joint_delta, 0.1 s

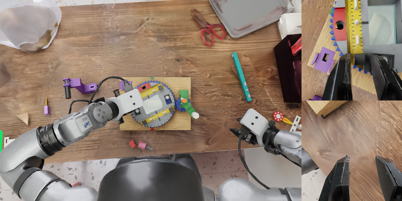R joints -62 -109 117 -14 59 -23 21, 175 -255 93, 40 44 -80, 76 -65 3, 31. L joints -55 66 -52 -36 -53 55 -4, 265 55 106, 39 -51 -76, -91 -35 -23, 23. Camera 106 9 737, 24 -1 -97, -5 -100 0

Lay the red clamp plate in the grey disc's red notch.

R500500500500500500500501 L501503505492494505506501
